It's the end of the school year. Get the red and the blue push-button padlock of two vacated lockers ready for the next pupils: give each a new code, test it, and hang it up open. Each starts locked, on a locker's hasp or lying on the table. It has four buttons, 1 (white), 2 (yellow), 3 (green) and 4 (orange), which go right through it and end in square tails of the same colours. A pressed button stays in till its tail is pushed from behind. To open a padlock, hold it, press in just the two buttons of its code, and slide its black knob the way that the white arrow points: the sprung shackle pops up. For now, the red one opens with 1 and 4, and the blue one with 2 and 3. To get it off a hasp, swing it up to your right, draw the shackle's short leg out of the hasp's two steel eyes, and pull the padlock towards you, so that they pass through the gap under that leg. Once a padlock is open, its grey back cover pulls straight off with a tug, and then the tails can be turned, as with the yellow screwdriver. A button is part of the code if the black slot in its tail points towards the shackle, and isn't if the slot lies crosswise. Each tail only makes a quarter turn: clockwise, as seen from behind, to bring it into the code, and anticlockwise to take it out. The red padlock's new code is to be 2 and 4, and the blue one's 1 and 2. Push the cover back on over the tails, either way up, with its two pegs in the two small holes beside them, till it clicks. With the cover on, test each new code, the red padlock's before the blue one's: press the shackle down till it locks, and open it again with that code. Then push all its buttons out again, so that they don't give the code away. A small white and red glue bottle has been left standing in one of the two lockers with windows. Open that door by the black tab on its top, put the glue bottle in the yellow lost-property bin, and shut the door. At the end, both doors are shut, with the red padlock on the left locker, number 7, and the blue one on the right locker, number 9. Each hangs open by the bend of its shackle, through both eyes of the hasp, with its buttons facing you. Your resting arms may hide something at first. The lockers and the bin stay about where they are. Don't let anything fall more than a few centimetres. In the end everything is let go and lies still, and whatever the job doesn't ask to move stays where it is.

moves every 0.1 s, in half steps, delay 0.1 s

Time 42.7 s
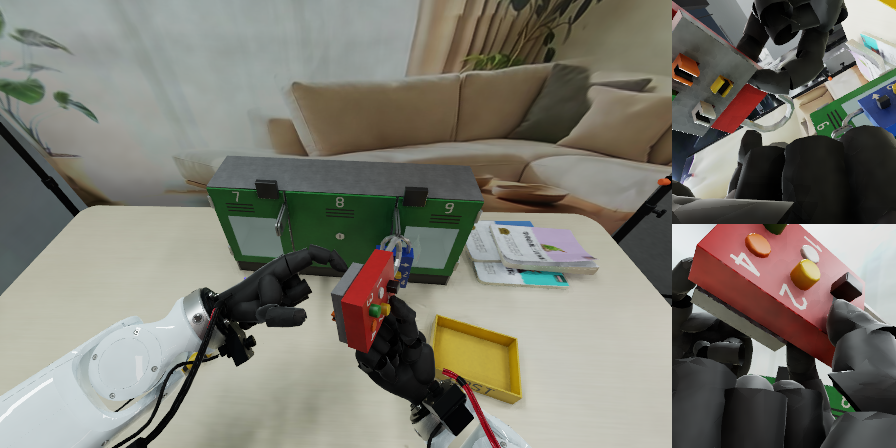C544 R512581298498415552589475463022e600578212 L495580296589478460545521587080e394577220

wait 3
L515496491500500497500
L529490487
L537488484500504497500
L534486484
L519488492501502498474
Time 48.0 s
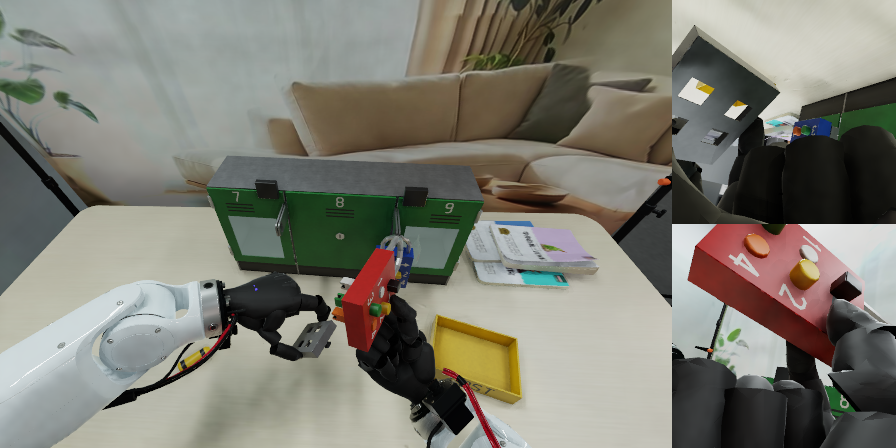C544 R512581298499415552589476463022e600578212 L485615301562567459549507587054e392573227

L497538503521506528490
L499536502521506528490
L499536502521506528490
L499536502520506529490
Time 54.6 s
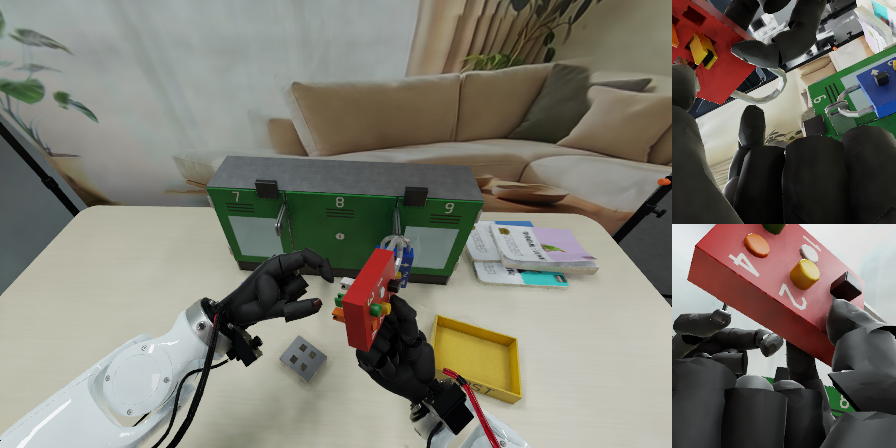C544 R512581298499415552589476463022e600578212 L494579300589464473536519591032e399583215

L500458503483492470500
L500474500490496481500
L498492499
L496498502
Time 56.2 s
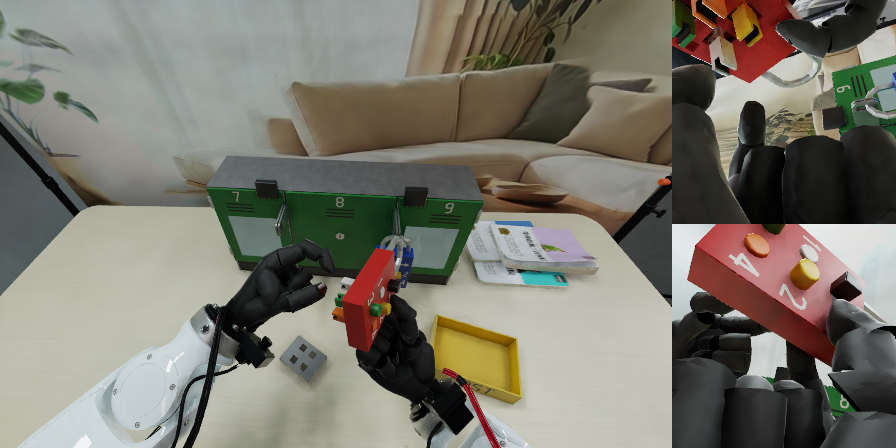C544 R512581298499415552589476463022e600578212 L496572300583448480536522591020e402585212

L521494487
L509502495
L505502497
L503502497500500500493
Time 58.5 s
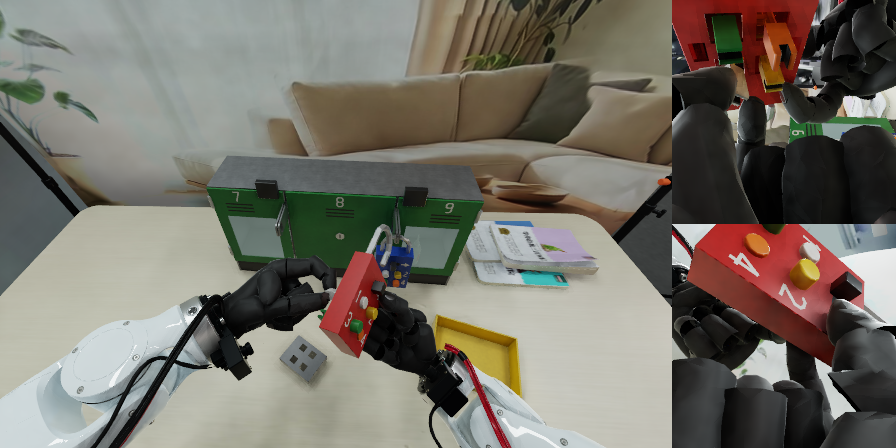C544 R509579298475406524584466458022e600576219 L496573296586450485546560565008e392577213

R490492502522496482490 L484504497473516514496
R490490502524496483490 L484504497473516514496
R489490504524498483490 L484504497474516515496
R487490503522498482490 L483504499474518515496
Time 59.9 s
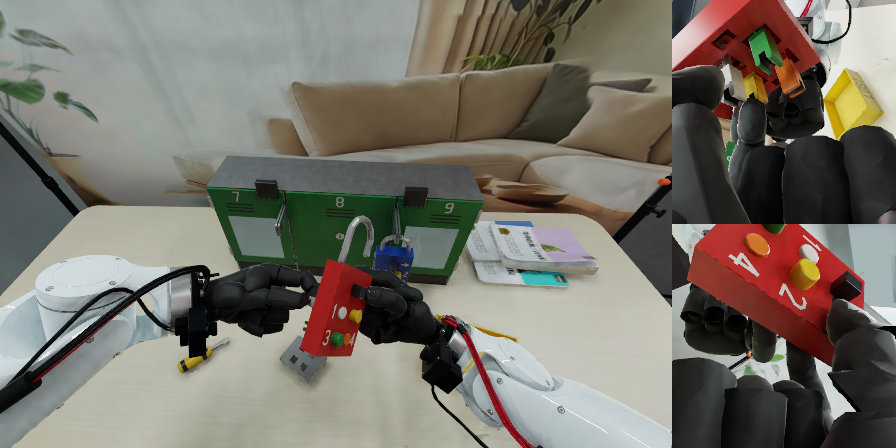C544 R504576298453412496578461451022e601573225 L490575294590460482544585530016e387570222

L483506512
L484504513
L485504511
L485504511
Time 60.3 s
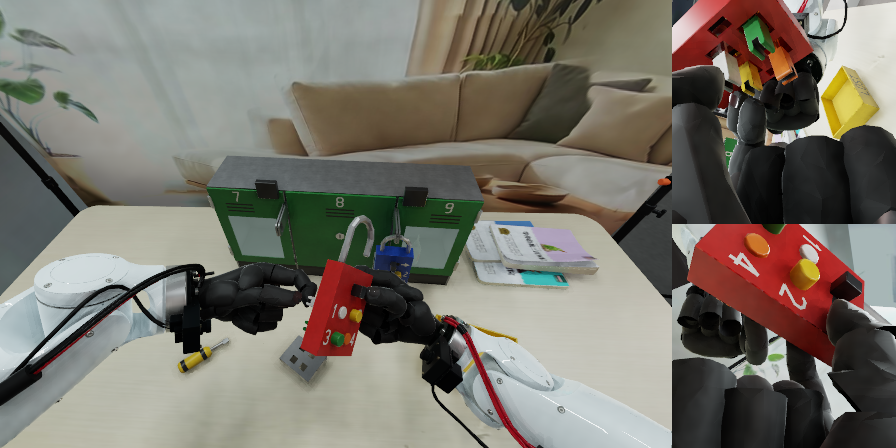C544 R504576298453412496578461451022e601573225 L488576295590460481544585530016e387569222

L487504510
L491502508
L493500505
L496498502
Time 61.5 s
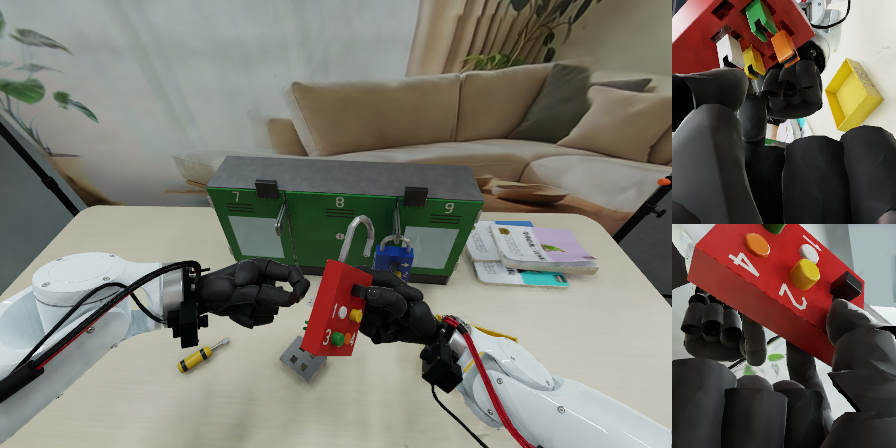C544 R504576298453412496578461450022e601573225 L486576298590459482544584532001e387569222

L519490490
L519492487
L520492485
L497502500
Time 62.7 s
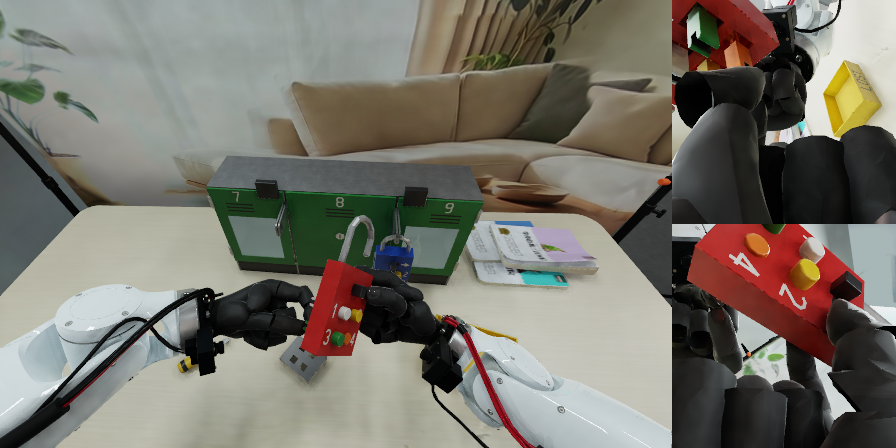C544 R504576298453412496578461450022e601573225 L490583293588456482547581535000e389573218

L520492485
L498504499
L477514512
R502502501 L469516519502500504500
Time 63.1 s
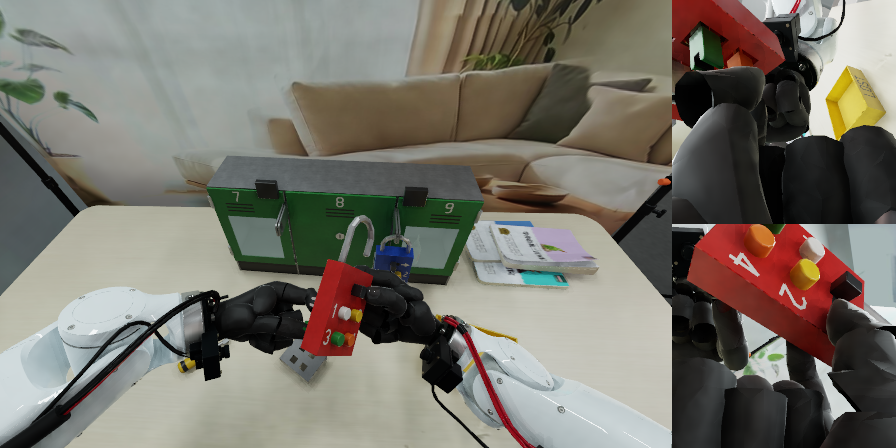C544 R504576298453412496578461450022e601573225 L492582292588456482548581534000e389573218

R503504503498500496490 L470512517505502507500
R508506506495502491490 L479504506512508510514
R512508507495504488490 L486500499517512514509
R514510509494504485490 L492496491522518518511
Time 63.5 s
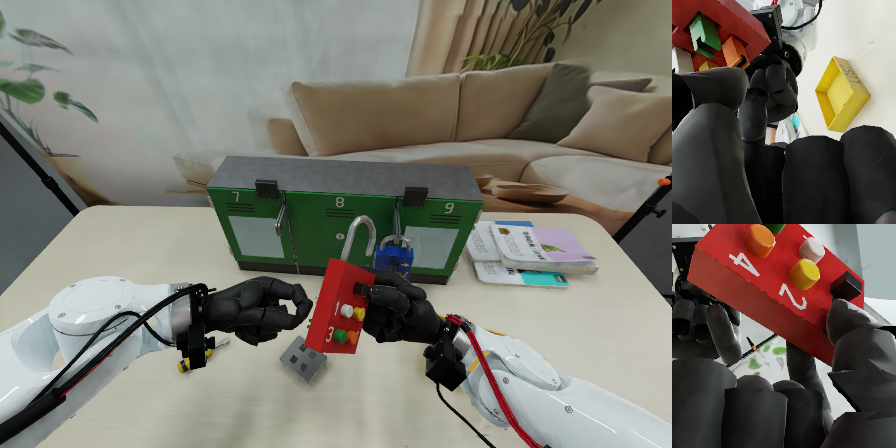C544 R506578299449414499575457450022e603572225 L486584294589463476544581538005e388571220

R514512511493506484490 L495496488523520522507
R515510510493506484490 L496494486525520520511
R514510509491504482490 L497494485525520520509
R512510510491504482490 L497496487525520520512
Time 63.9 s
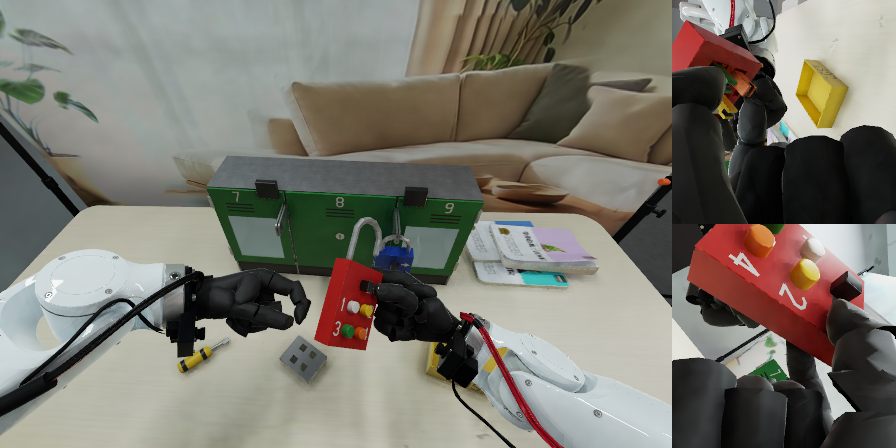C544 R509581302439421507567445450022e607567224 L485584292589482458538580546017e386567225

R512508510493504484490 L499496489525522520509
R511506509493504484490 L500496490525522520512
R509506508494506482490 L500496490525520520509
R508506506494506482490 L502496491525520520512
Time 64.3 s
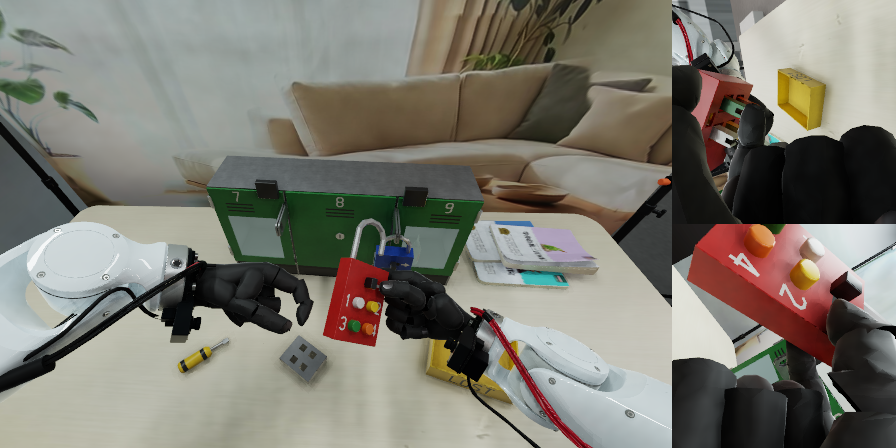C544 R512584305430430514557433452022e611562223 L485583290583505444533577555032e385564230

R506508505491504482490 L501496493525520520509
R505508507491504482490 L502496494526520519511
R505506507493504484490 L505496494526522519509
R503506505491504485490 L507496495525522520512
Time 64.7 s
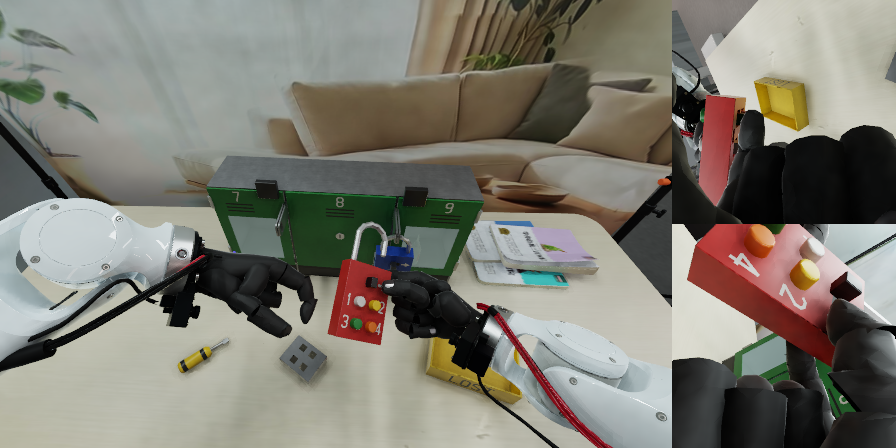C544 R513587306422441522545423455022e613558222 L484583289572528436530570564047e386560235

R502506504493504484490 L507494498525520520509
R500506503493504484490 L507494498526520519511
R500506503491504482490 L507496498526520519509
R499506502491504482490 L508496499526520519512
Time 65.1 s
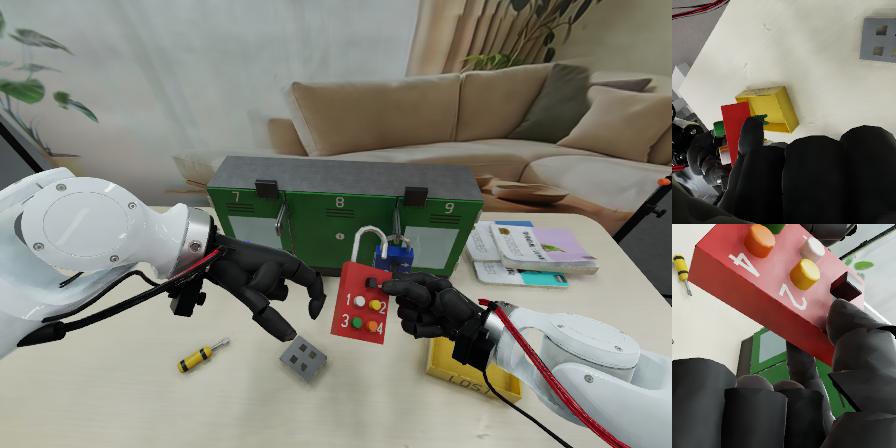C544 R514589307416453529533415459022e615555222 L485583290556550434530562573061e388558241

R497506503494504482490 L510494500527522520509
R496508502492504481490 L510492503527522520511
R496508499492504481490 L512492505526520519509
R494506498493504484490 L513492506526518519512
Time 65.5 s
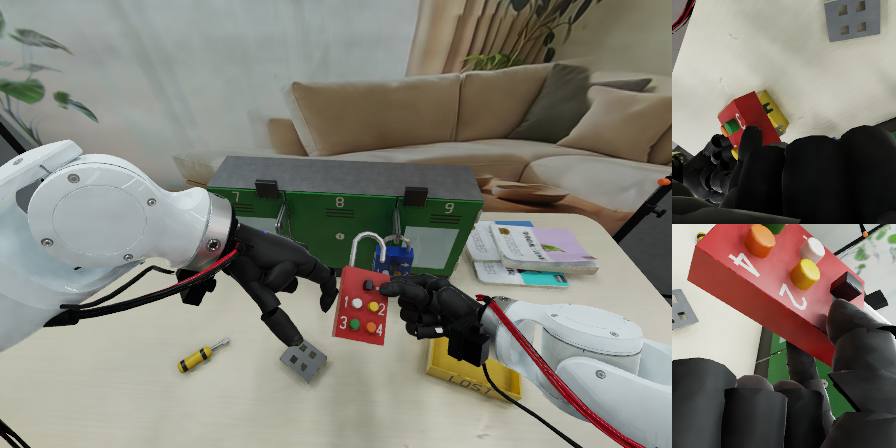C544 R514592308412468535519409464022e615553223 L486582291538570440532551580076e390556247

R493506499493504484490 L512492505524518518509
R493502499496502489490 L509494502517512511500
R491500498498500490490 L509496502514510509509
R494506498496502489490 L509496505515512510508
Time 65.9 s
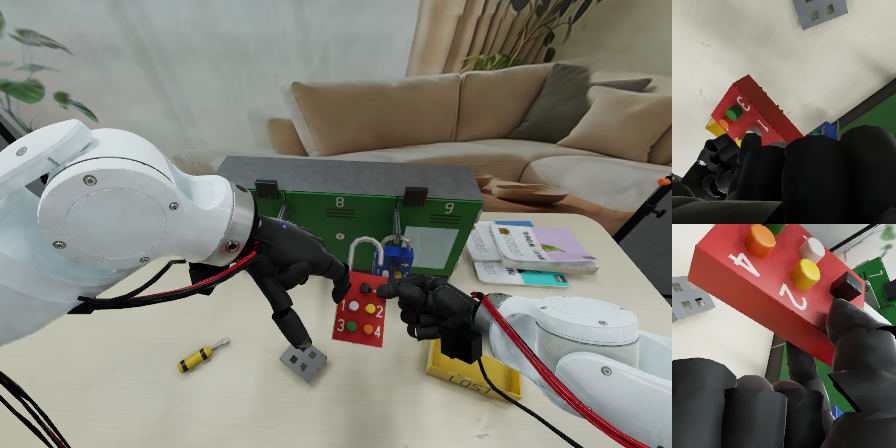C544 R514595308410480538507406468022e615553224 L488580293524582448535542584087e393553252

R491504498496502489490 L512492505518512512500
R490502497496500492490 L506496502512508507500
R491496498 L505498497
R494496498
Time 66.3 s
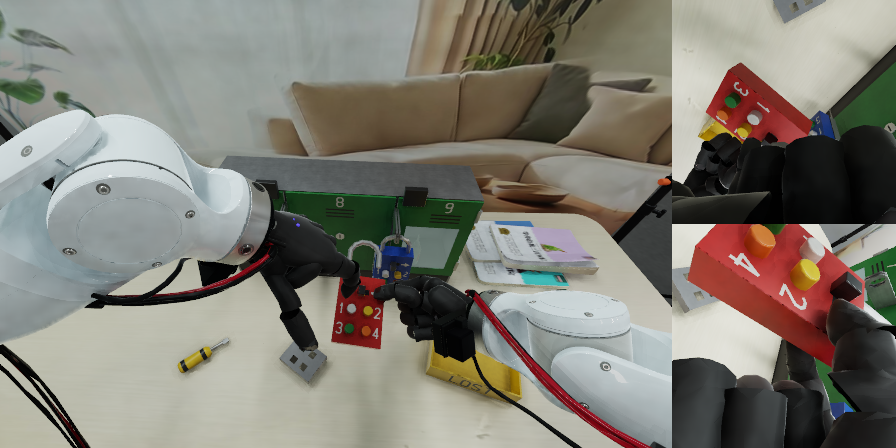C544 R513596308409487540500405470022e615553225 L489579294516588455538536585092e395552255

R497498497
R497498497
R497498497
R497498497
R497498497
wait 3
L521520494
L544540487
L547546481497500500500
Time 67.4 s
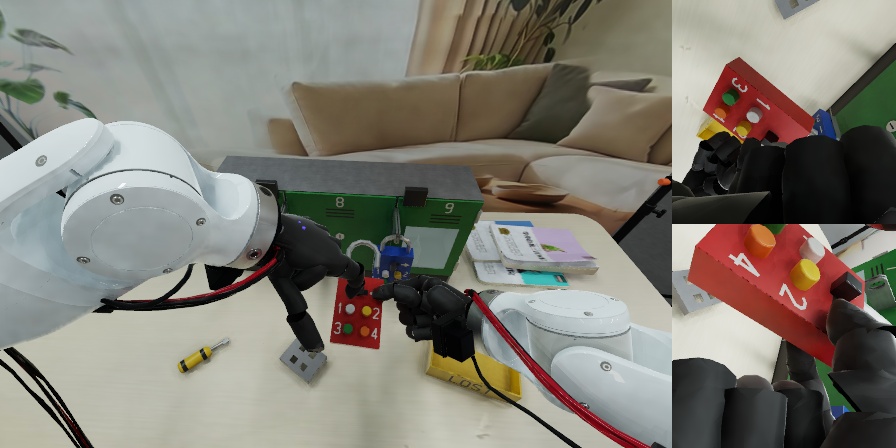C544 R513595308409487540500405470022e614553225 L492581293516589456538535585092e397553255

L522532492
L504522501
L498520506
L499520504
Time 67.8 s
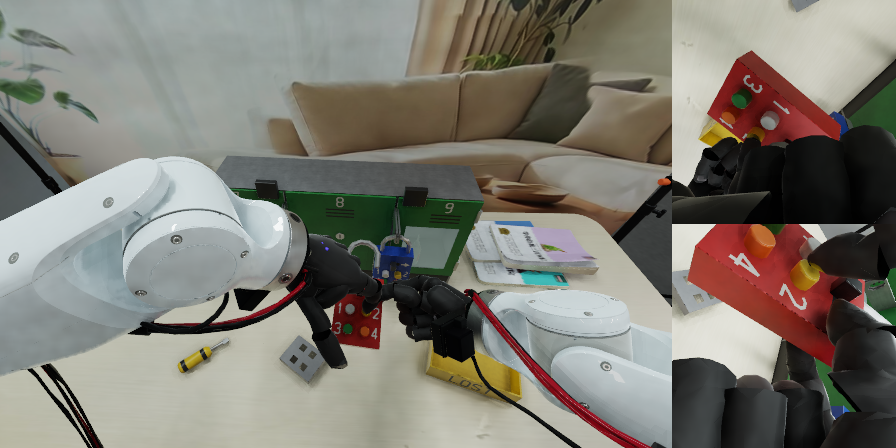C544 R513595308409487540500405470022e614553225 L497587292516588456538536585092e400556256

L498498499
L498478490
R500498500502500504490 L489468491497498497500
L479470493497496495500
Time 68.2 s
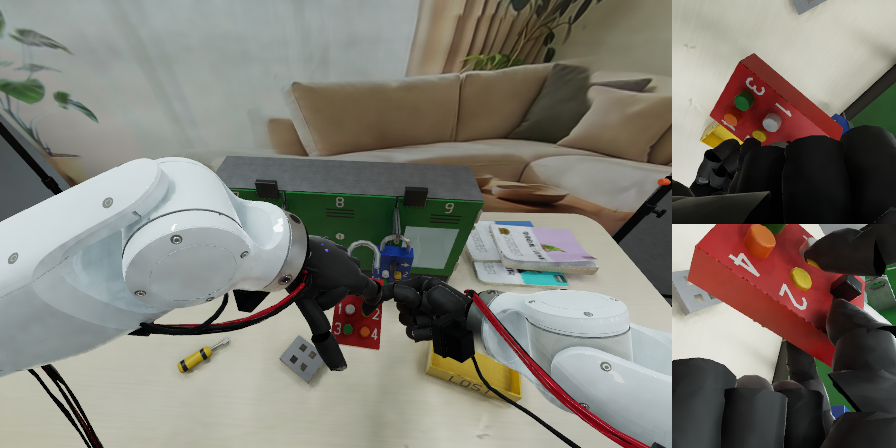C544 R513595308409486540501405470022e615553225 L496586291516588455538537585093e399556256

R504500498505498507490 L470480499489490491496
R506496499507498511490 L470488496483486486500
R507498498505498512490 L470496501478482482494
R505494497507496516490 L472498503475480480495
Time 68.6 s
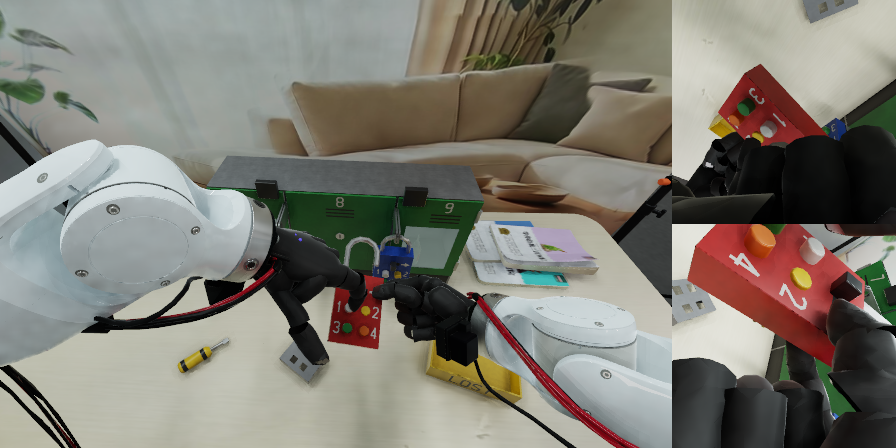C544 R512593307410478537509406466022e615553224 L491582290527581448536542584089e394556251

R505494497507494516490 L472500506474478478493
R505496497507496516490 L475502505474480478495
R504494495507496516490 L478502505474480481494
R501496493507496516490 L479502506474480481500
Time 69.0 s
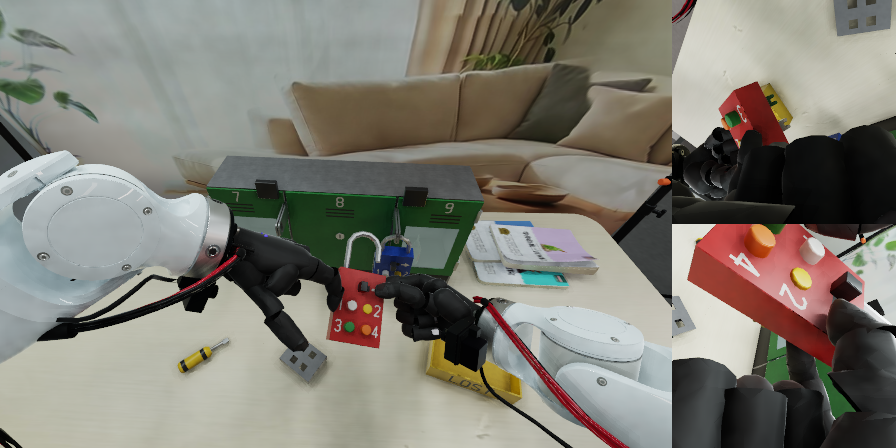C544 R512590306412465532521410462022e616553222 L487582290544567440532551580080e390557244

R501494496509496515490 L481500508474480478493
R498492493507494516490 L482502509474478478495
R498492493509494518490 L485504509474478481494
R497492495509496518490 L488504508474480481500
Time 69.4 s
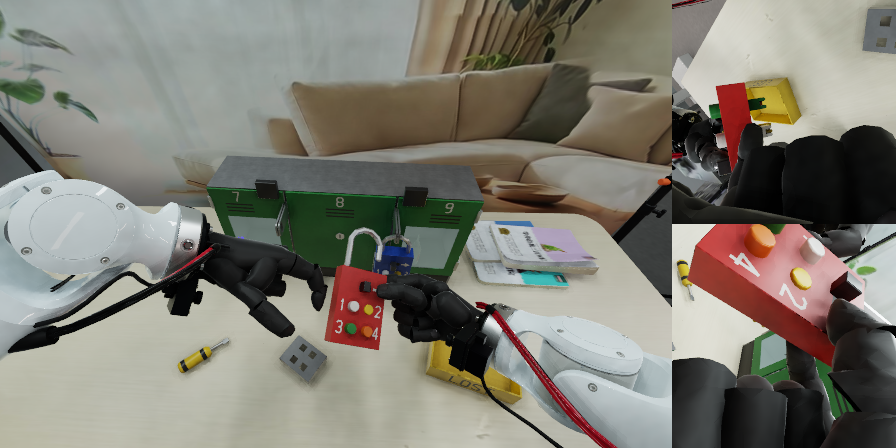C544 R512587305417451525536417457022e615555222 L484581290563544436530562573068e387560238

R495494493507496516490 L491502511474480478494
R495492493507494516490 L490502512473480480495
R495492493508494519490 L493504512474480481493
R494492495508496519490 L495504512475480480500
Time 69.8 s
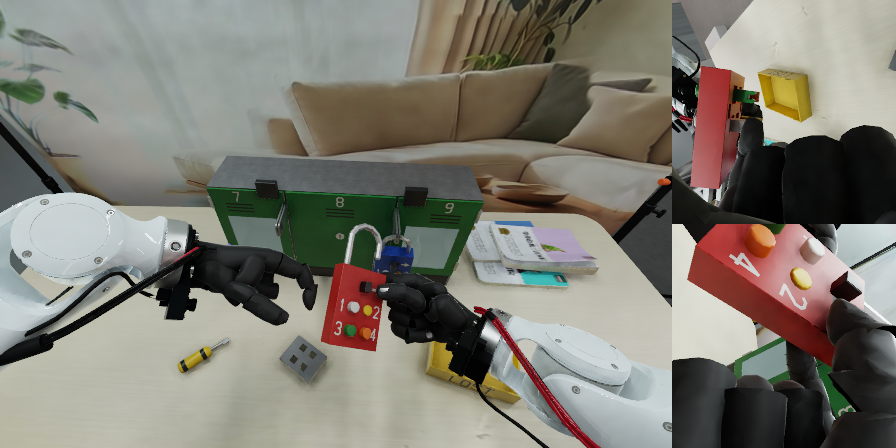C544 R511584303423438518549426453022e613558222 L483581292577521439531570564057e386563233

R492492494506496518490 L498504512473480480494
R491492492507496516490 L501504511473480480500
R491492492509496518490 L503504513475480480494
R491492492509494518490 L504504514475480480495
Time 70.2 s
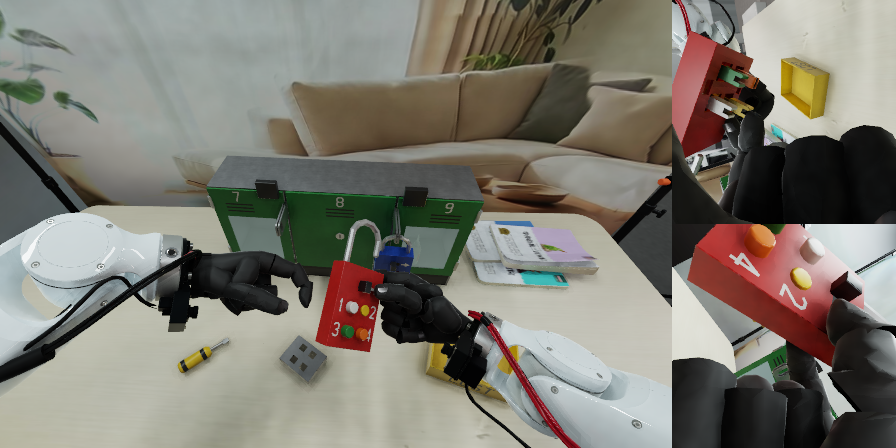C544 R509581301432427511560437451022e610562223 L484581294586498449534577554047e387566229

R489492494508494519490 L507504514473480480493
R489492494508496519490 L507506514473480480495
R489494494507496516490 L508506512475482480494
R491494495507496514490 L508506512478484482500
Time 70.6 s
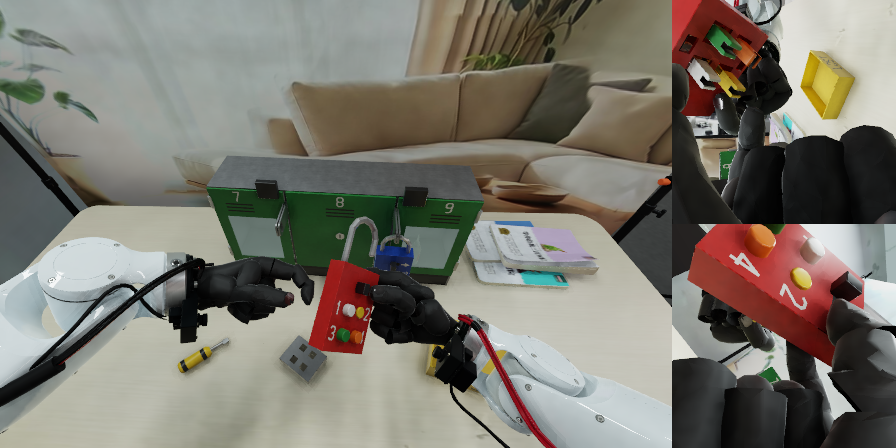C544 R507578299443418503570449450022e606568224 L486581297590476464539581545036e389571225

R493496499504496511490 L505504509485488487500
R493498499502498510490 L505504509486490489495
R494496498505498509490 L508504509485488487495
R493494496505496512490 L510506510483486486500
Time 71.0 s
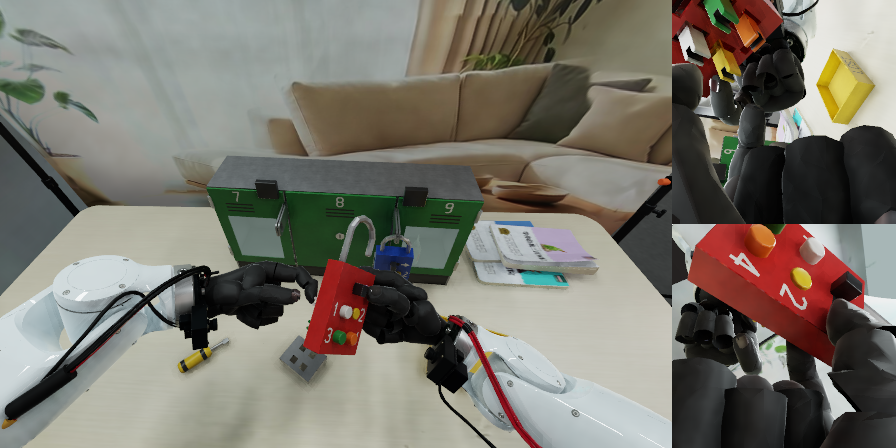C544 R505577299449414499575456450022e603571225 L487582298590465474543581539029e392575222

R497498500502498507490 L505504507489492491500
hold
hold
hold
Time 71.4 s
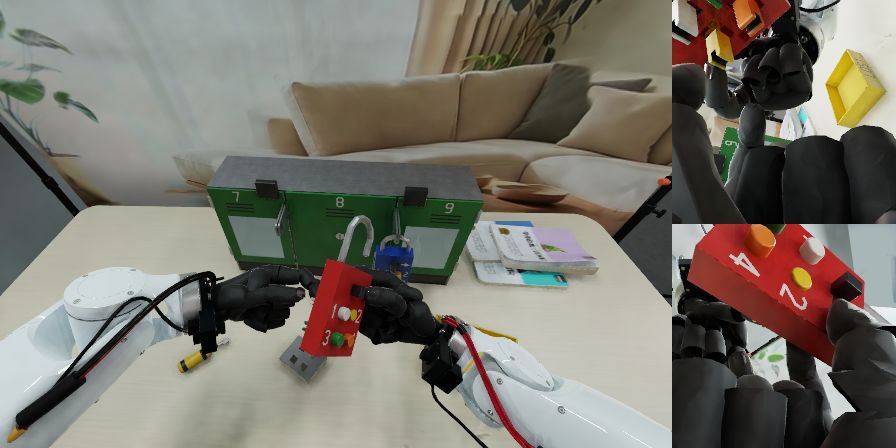C544 R504576298453412496578461451022e601573226 L489582300589458482546581536027e394577220

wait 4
L516490490498502499492
L532480480500504497492
L529480480
L520490485
L511498493
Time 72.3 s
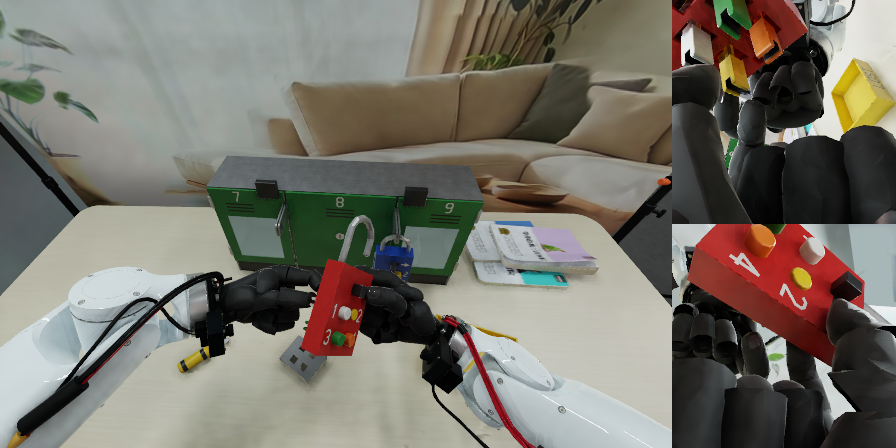C544 R504576298453412496578461451022e601573226 L493579297588456481548581535018e395578220

L505500497
L503500497500500500493
L503500497500500500493
hold
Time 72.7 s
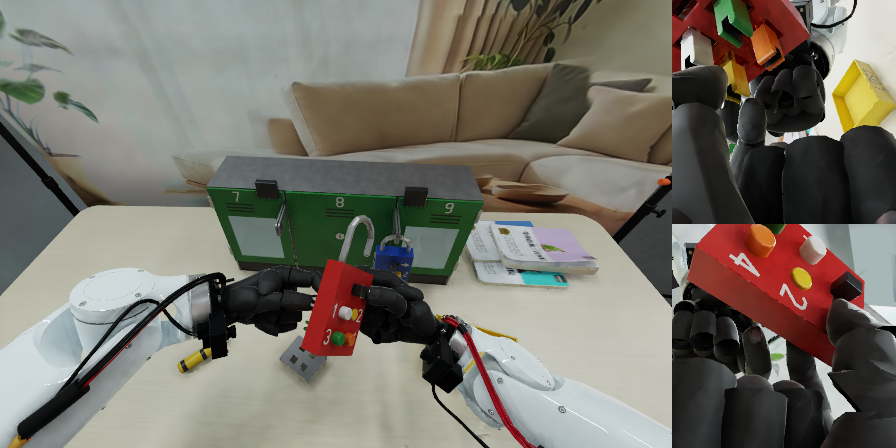C544 R504576298453412496578461450022e601573226 L494579297588456481548581535014e395579220

hold
hold
hold
L501502498500500500491
L500502500500500500491
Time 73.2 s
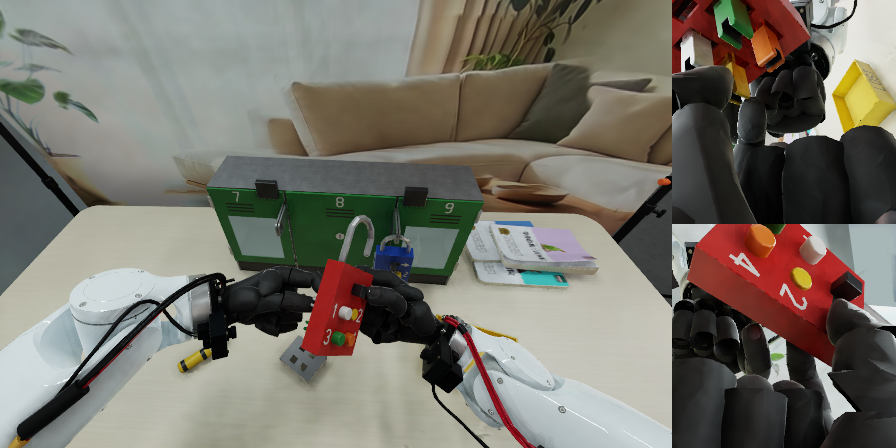C544 R504576298453412496578461451022e601573226 L494579297588456481548581535009e395579220

hold
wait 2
R504502501491502508490 L504500498509494495497
R509504502483504514490 L508498499519486490497
R510506500480504518490 L508498496521484487497
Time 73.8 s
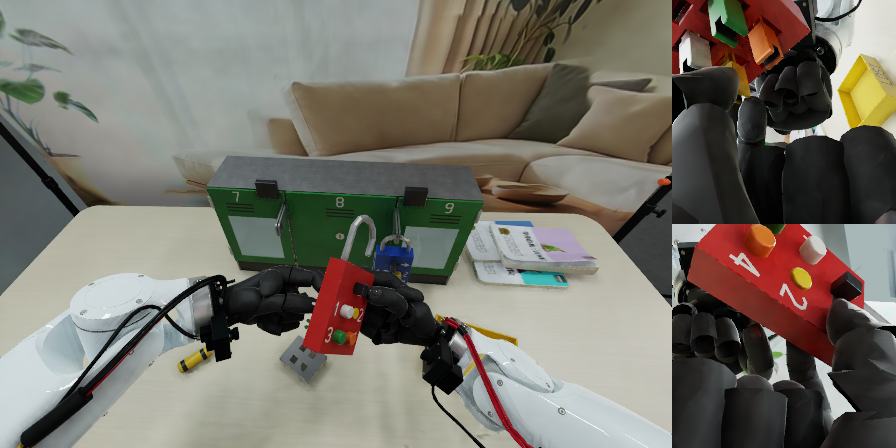C544 R505577298456410500579462451022e601574225 L494579297587455482548578541007e396580218

R508504499480502518490 L508496496523484488497
R508504499479502516490 L507496498523484488497
R508502499479502516490 L510496498525484489497
R510504498480502518490 L510496498525484489497
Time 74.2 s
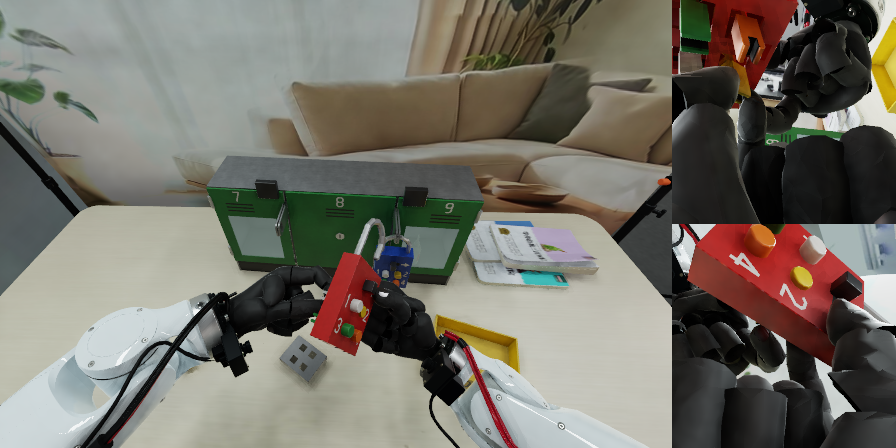C544 R507578299467407515582464455022e600576222 L496578297585450484549564559007e399583212

R508504496480502518490 L510496498525486489497
R508504496479502516490 L508498499525486489497
R508504496479502516490 L508498499525486489497
R507506495479502516490 L508500499525486492497
